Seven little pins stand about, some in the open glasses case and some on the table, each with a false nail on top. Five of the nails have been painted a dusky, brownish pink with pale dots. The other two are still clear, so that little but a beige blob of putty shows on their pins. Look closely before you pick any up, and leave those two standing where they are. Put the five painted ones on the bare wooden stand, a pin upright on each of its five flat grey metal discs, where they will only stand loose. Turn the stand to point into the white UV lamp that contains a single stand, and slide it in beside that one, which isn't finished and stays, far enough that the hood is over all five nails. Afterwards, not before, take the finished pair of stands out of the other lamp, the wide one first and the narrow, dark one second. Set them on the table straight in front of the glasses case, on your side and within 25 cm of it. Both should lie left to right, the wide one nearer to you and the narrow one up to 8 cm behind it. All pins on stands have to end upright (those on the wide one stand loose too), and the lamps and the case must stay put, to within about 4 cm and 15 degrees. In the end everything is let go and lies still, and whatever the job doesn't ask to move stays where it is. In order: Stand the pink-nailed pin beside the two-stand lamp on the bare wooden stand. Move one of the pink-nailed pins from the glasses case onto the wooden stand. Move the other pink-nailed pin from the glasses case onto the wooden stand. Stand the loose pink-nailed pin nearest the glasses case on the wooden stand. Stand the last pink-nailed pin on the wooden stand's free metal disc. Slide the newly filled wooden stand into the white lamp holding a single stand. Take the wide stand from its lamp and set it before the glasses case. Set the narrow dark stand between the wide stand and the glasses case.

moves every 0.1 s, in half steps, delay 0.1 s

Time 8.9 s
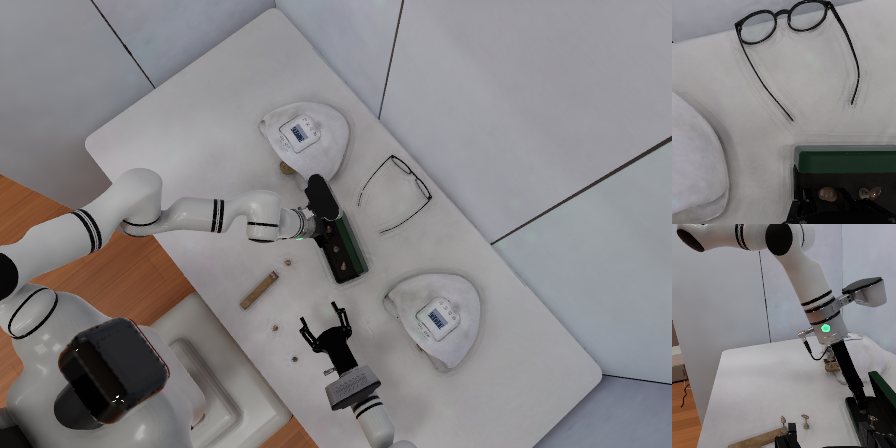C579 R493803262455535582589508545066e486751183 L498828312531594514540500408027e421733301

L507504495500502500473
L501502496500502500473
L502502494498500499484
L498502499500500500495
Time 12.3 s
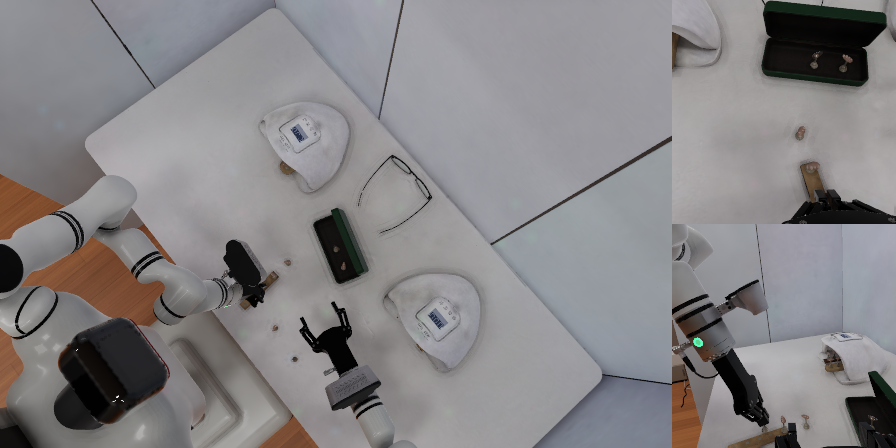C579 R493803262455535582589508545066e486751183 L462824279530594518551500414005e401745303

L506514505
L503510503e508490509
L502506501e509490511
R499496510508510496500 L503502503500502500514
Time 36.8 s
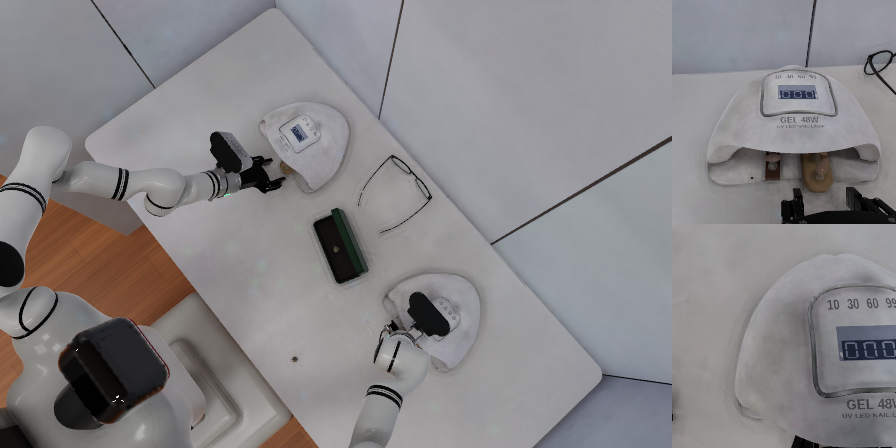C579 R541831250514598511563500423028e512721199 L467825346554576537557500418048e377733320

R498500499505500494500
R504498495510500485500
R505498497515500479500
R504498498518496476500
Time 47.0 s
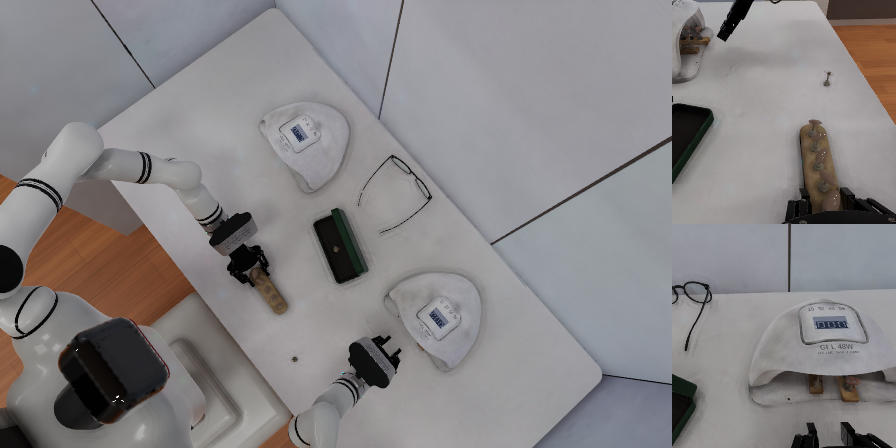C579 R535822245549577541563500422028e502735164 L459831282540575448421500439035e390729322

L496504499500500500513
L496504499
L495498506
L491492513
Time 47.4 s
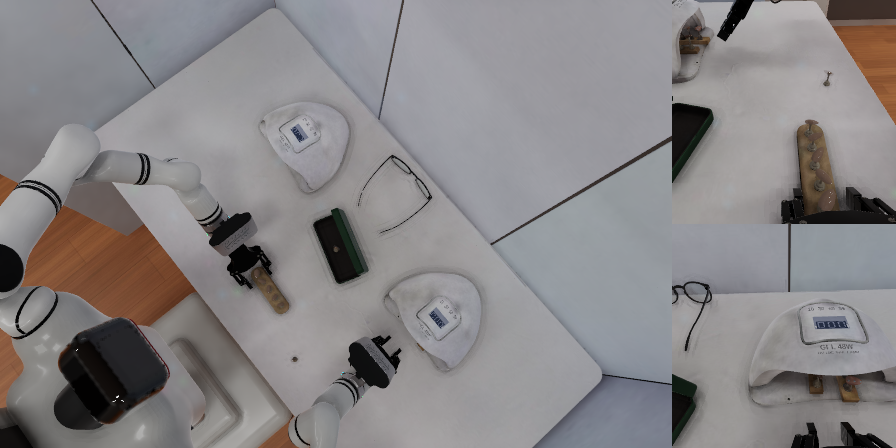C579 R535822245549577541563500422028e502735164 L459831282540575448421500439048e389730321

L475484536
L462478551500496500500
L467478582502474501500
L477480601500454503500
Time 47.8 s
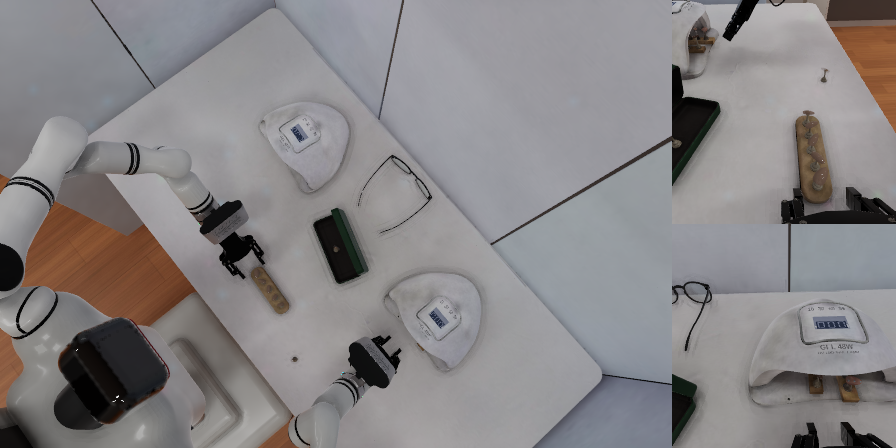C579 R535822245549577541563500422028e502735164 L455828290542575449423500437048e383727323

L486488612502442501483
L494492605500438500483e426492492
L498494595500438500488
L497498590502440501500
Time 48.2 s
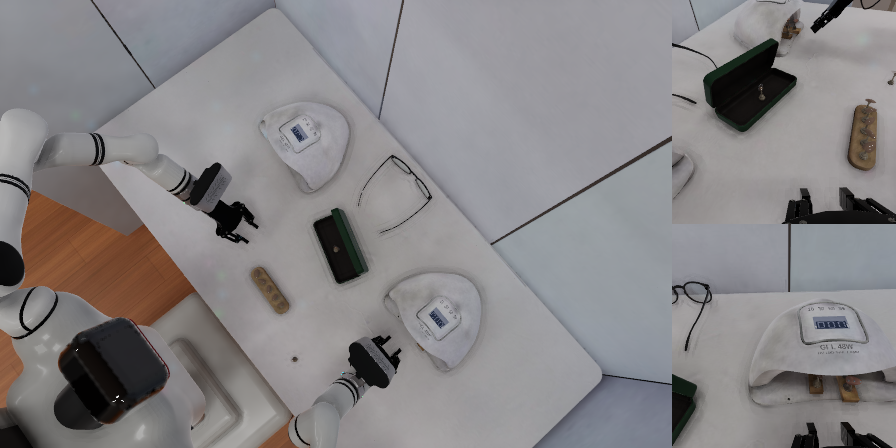C579 R535822245549577541563500422028e502735164 L454825310559575469454500411033e370724324

L501498585502438501500
L503498586502438501500
L504498585502438501500
L504498588502438501500
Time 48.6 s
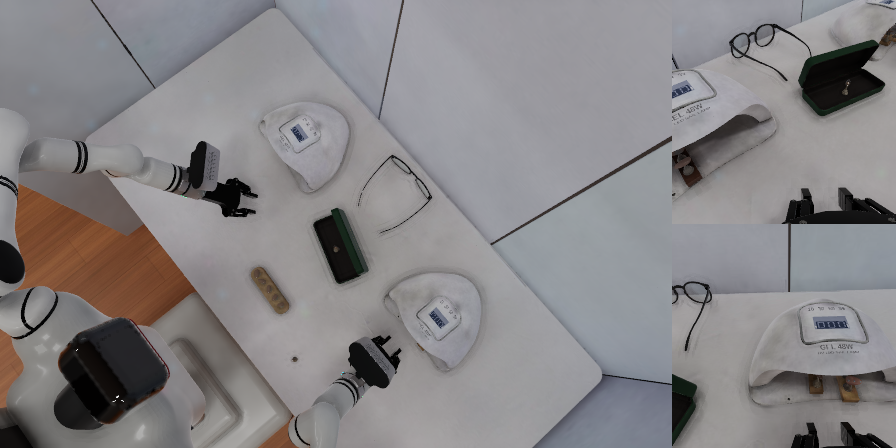C579 R535822245549577541563500422028e502735164 L455824327566575498498499400032e365722324

L513496590503440500500
L516496595503440500500
L525500592501444498500
L528504587500450500500
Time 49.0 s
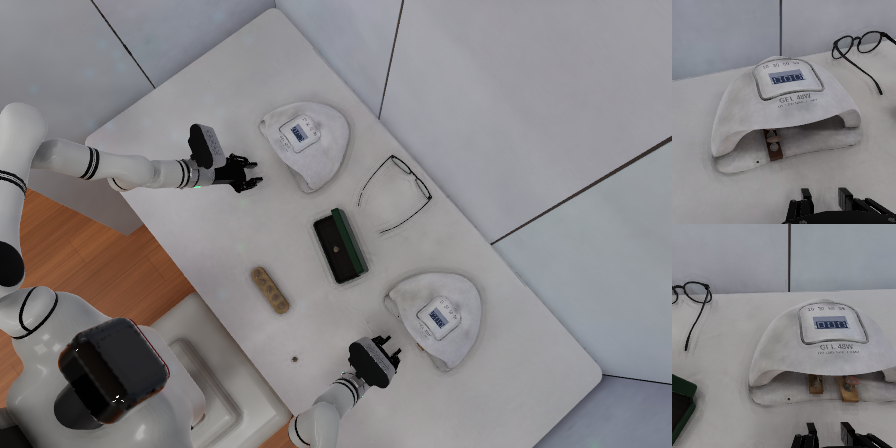C579 R535822245549577541563500422028e502735164 L457824347560575527541500409032e371721326

L526508562500466500500
L527508536498482499500
L514508512498494499500
L504502501e500508497
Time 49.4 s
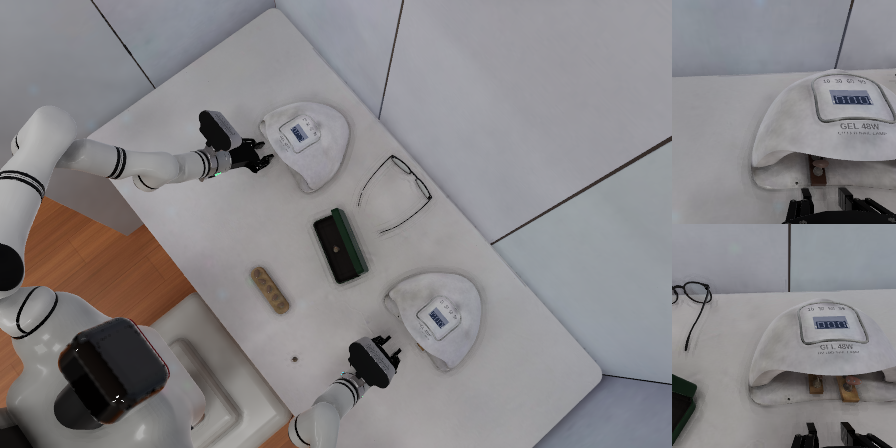C579 R535822245549577541563500422028e502735164 L461825359553575539560500420032e381722326

L501502496
L497502497
hold
hold
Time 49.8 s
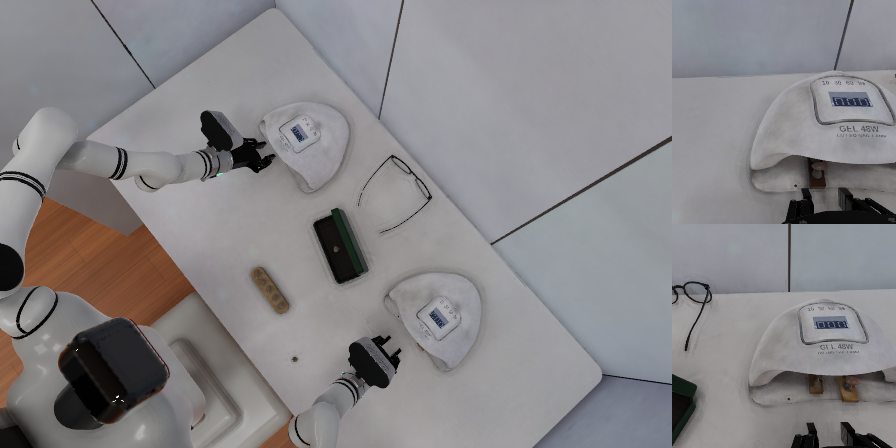C579 R535822245549577541563500422028e502735164 L462825358553575539560500420032e381723326

hold
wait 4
L513508509500504500500
L527516518500506500500
L535516517
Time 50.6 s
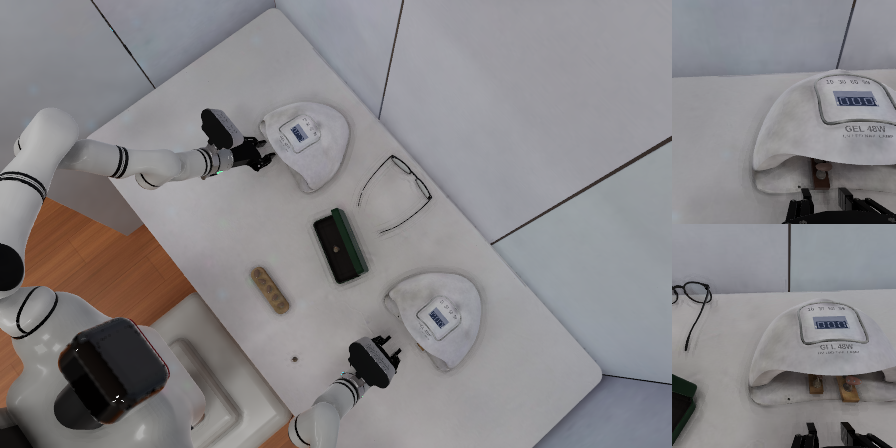C579 R535822245549577541563500422028e502735164 L463826361553575539559500419032e382724326

L538518508
L527512505499502502492
L518508497499502502492
L513502498498502499487e498512493
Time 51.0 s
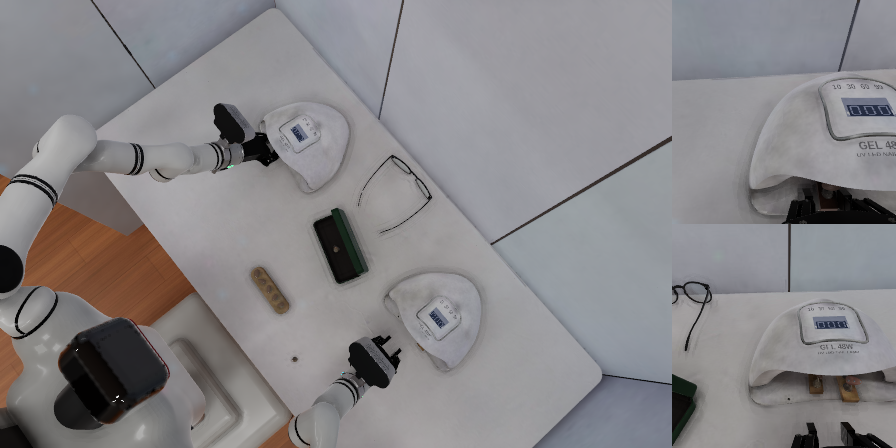C579 R535822245549577541563500422028e502735164 L467829364553576538558500419027e388726324

L505504497498502499491e491514492
L498506496497498497479
L498506496500500500482
L494500492500500500484
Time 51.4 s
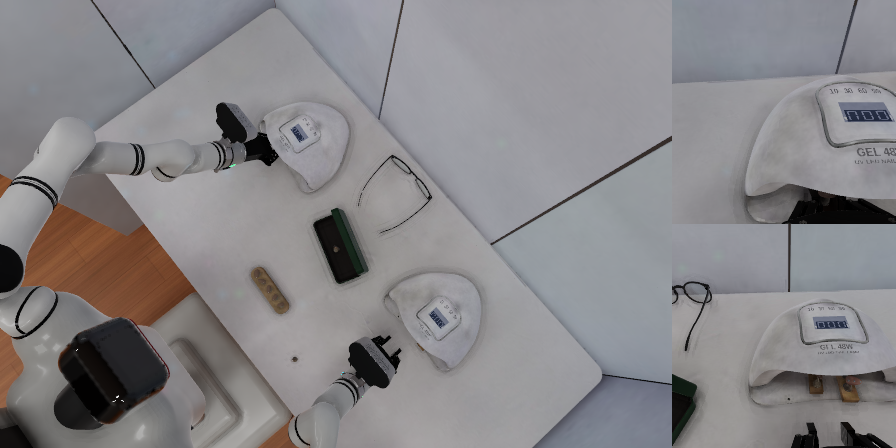C579 R535822245549577541563500422028e502735164 L469829364554575538557500418017e387727323

L489492488499500502484
L468490478499500502484
L451490474
L436496458503510500490
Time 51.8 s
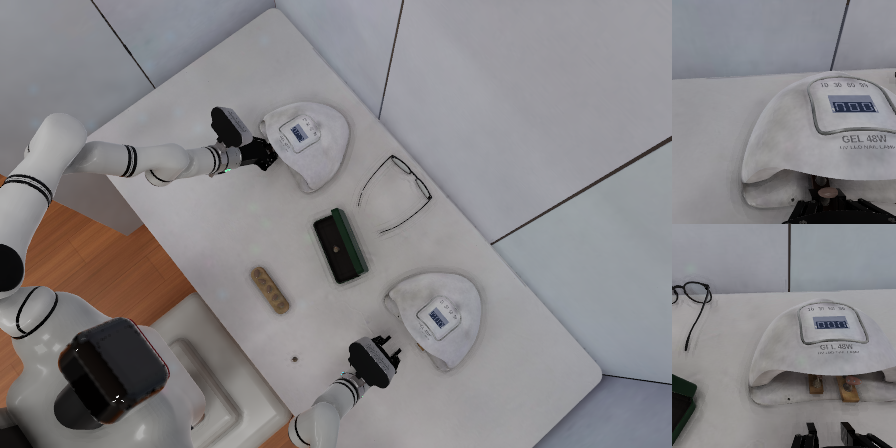C579 R535822245549577541563500422028e502735164 L465828359554576537557499418017e382726324

L432496447503520500490
L443500434502532501490
L461500422500544500490
L484498420500548500490
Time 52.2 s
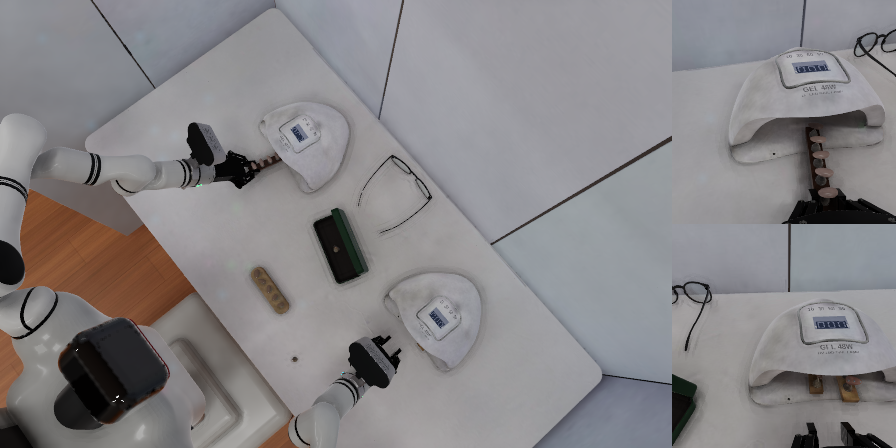C579 R535822245549577541563500422028e502735164 L454827346560575527541500409017e367726323

L491500424502550501490
L504498427500550500490
L506500434500550500490
L513498435500550500490
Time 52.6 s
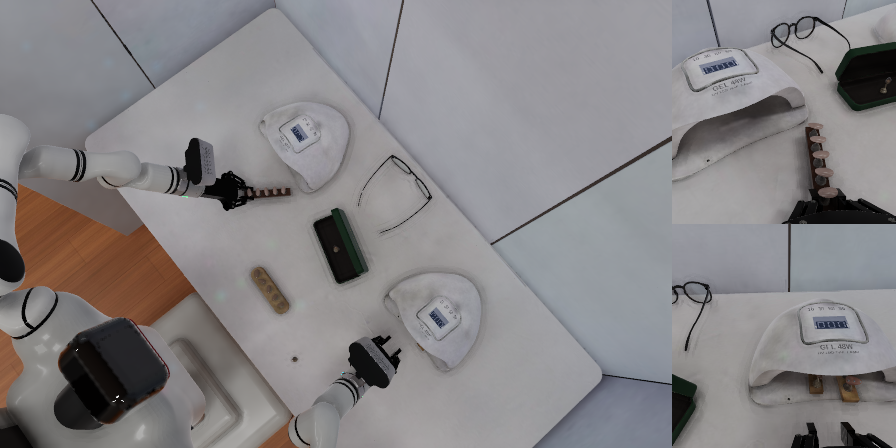C579 R535822245549577541563500422028e502735164 L453827330566575504506500400017e363725322

L523496433500550500490
L527496431498552499490
L525498430498552499490
L531496429498552499490
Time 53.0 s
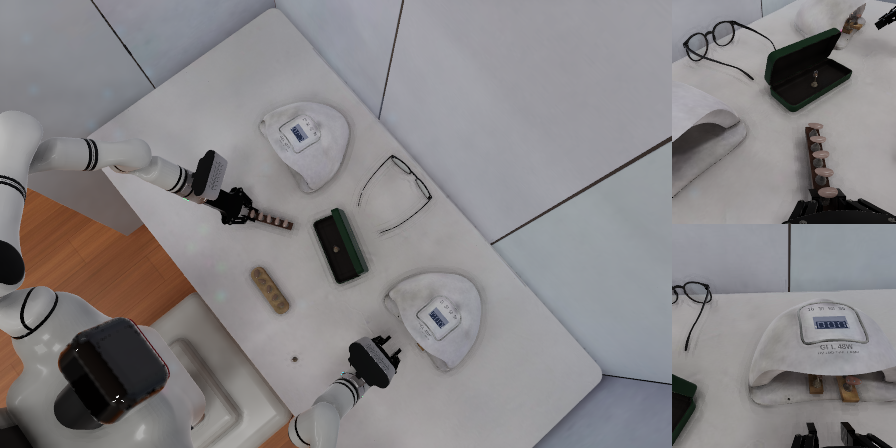C579 R535822245549577541563500422028e502735164 L456827318562576480470500405017e370725323

L535496428500552500490
L539498423500552500490
L543498418498552499490
L544500420498546499490
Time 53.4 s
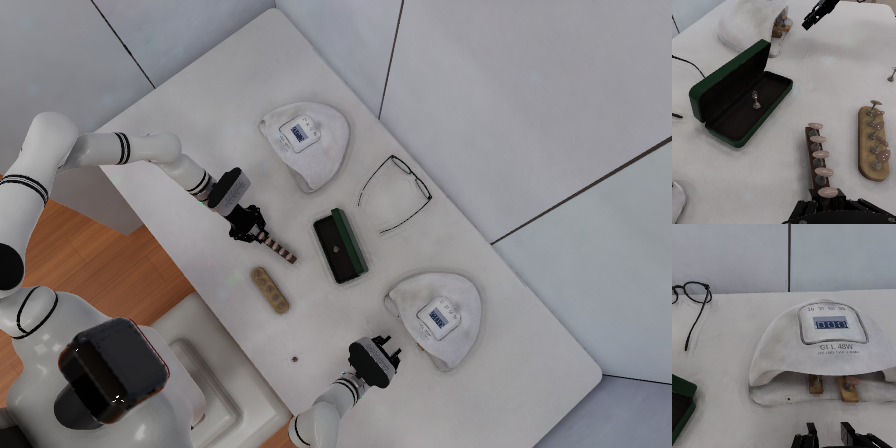C579 R535822245549577541563500422028e502735164 L462827304551576460438500422017e384727324

L543504421498540499490
L534506442500526500490
L522506458499514502490
L508504481500508500490
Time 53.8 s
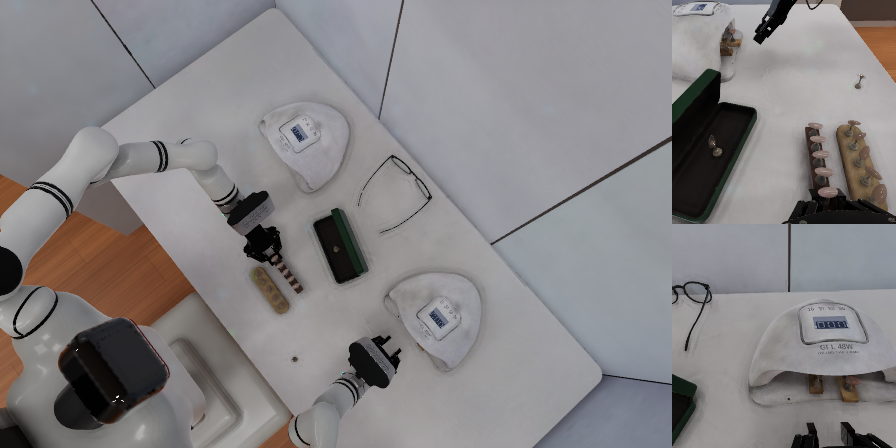C579 R535822245549577541563500422028e502735164 L469828292541575449422500437017e398729320

L502502491
hold
hold
hold
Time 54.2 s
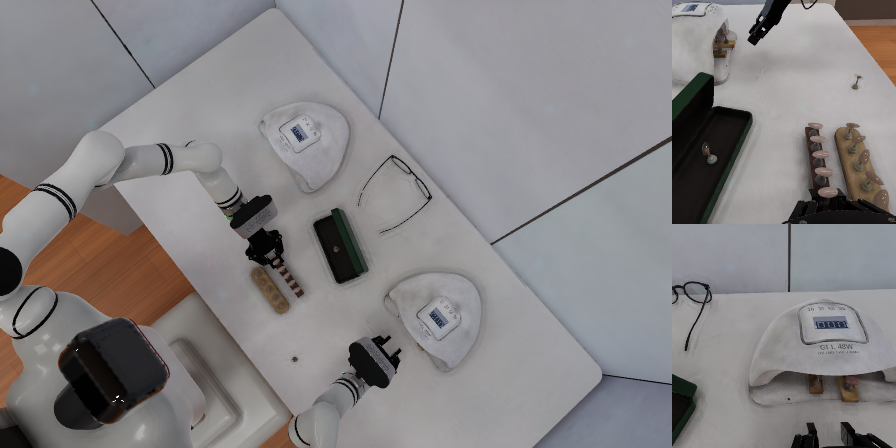C579 R535822245549577541563500422028e502735164 L470828291540575448421501439017e400730318

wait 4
L500504500
L500510500
L500512500
L503510497
L503506497
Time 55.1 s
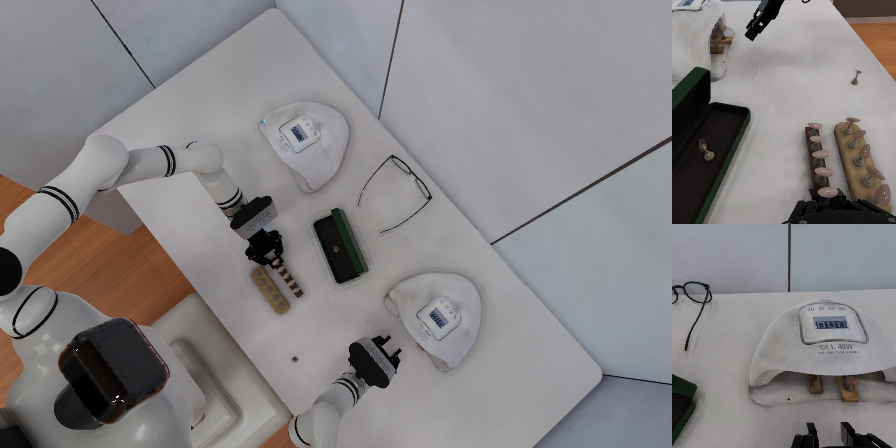C579 R535822245549577541563500422028e502735164 L469831291540576448420501440017e402731317

L503502497
L503502500499498502515
L503502500500498500515
L501500498500500500513
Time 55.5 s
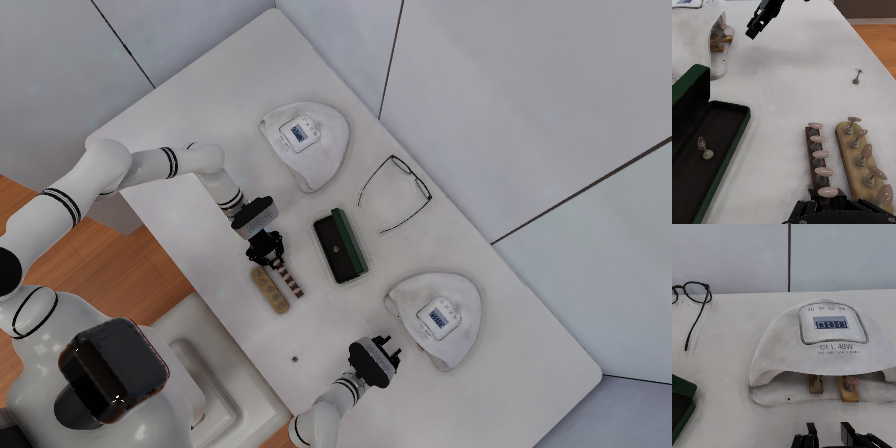C579 R535822245549577541563500422028e502735164 L470831291540576448421500439023e403732316

hold
L490494515
L483488523
L468464544
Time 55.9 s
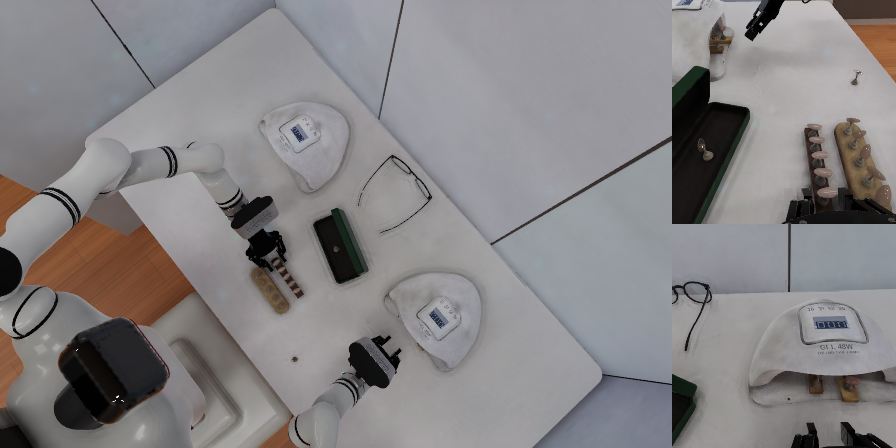C579 R535822245549577541563500422028e502735164 L469830292540575448420500440031e402731317

L456444557
L461452559
L472466542
L487482515
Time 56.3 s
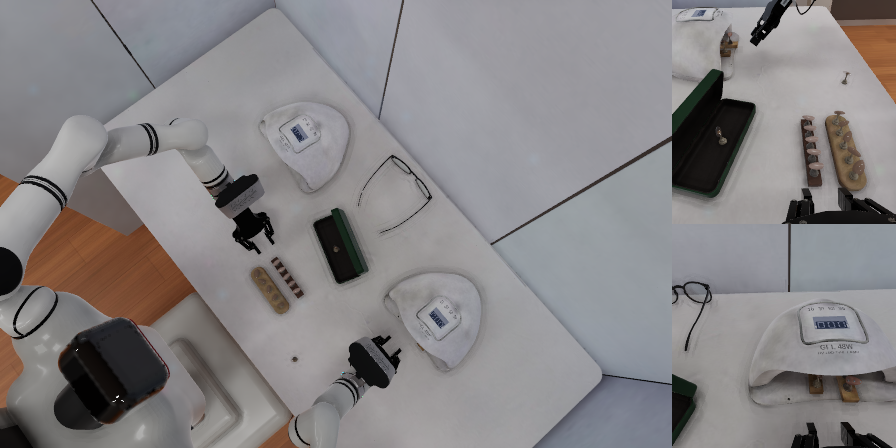C579 R535822245549577541563500422028e502735164 L462821300540576448420500440031e395725323

L495494509
hold
hold
hold
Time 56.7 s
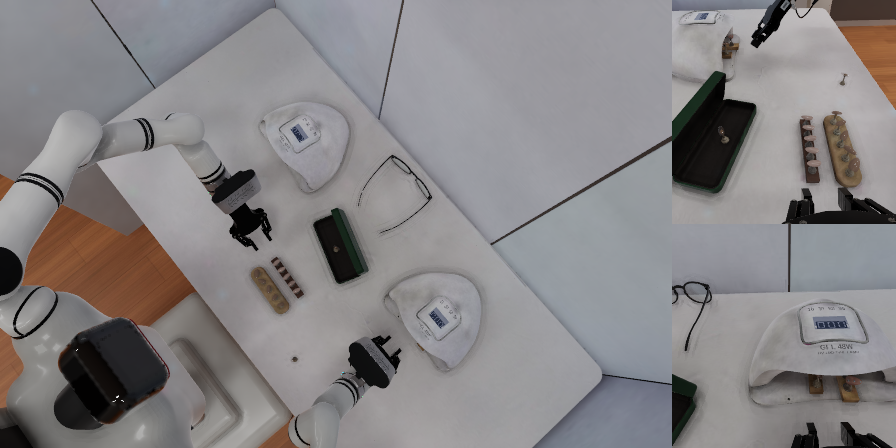C579 R535822245549577541563500422028e502735164 L462820302540576448420500440031e394723325

hold
hold
hold
hold
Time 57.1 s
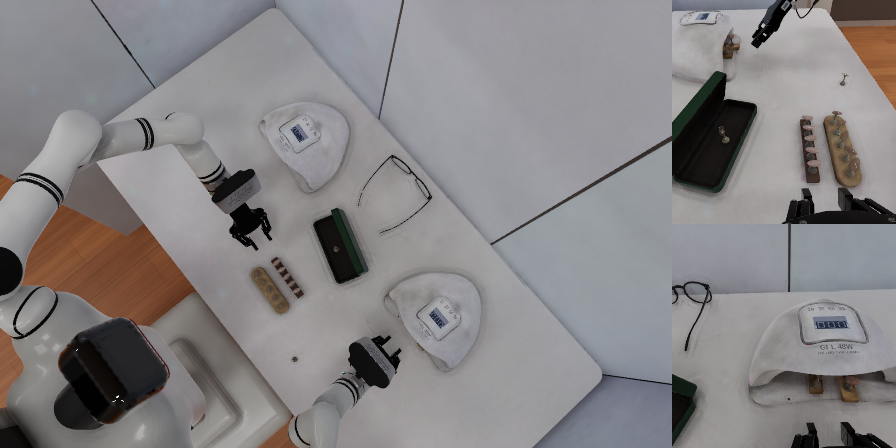C579 R535822245549577541563500422028e502735164 L462820302540576448420500439031e394723325

hold
hold
hold
hold
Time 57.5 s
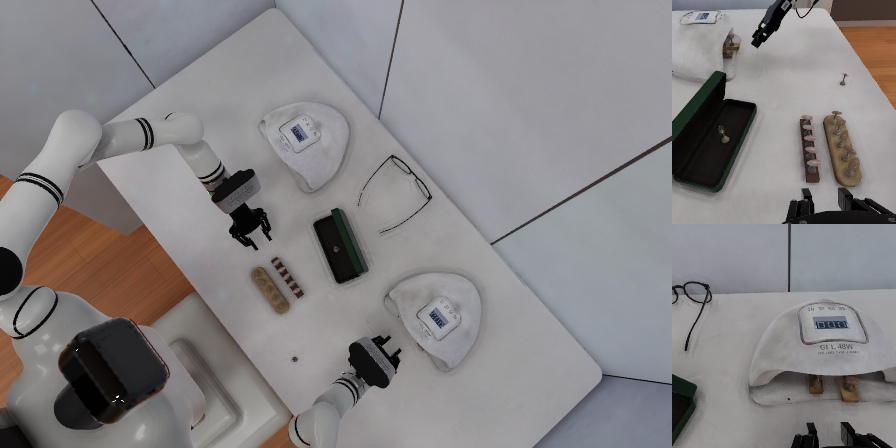C579 R535822245549577541563500422028e502735164 L461820302540576448420500439031e393723325

hold
hold
hold
hold
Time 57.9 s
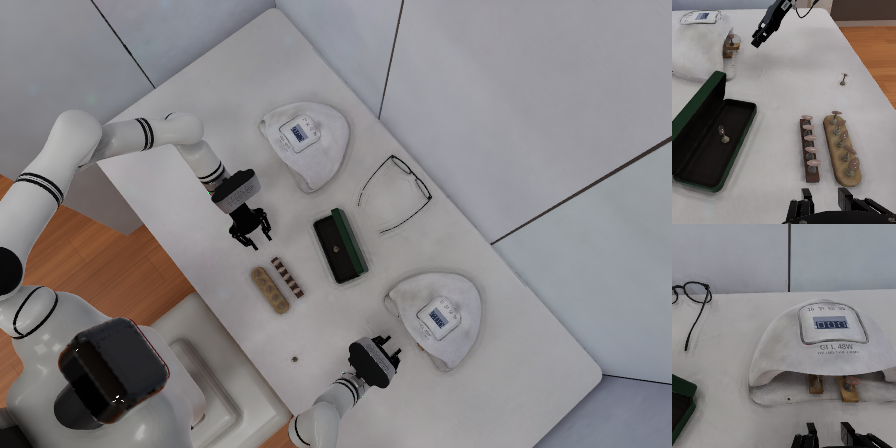C579 R535822245549577541563500422028e502735164 L461820302540576448420500439031e393723325

done
